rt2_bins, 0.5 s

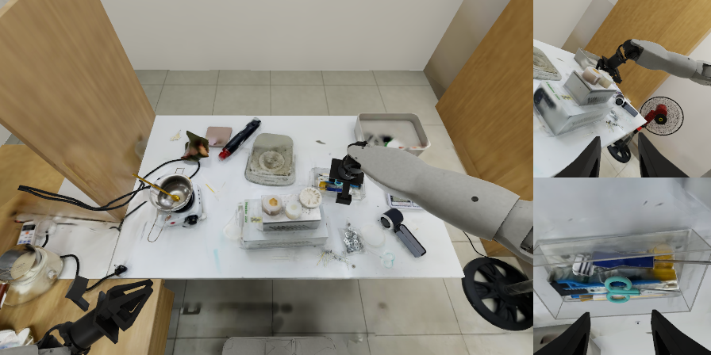R 633 -199 98, 28 -6 -96, 23 97 0, 48. L 262 315 250, 60 -80 7, -64 -42 64, 29. Base. Head 0 58. Camera 160 59 856, 53 0 -85, -1 -100 0

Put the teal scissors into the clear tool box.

0 125 129 209 130 125 128 0 128 128 128 128 128 128 171 128 128 128 128 128
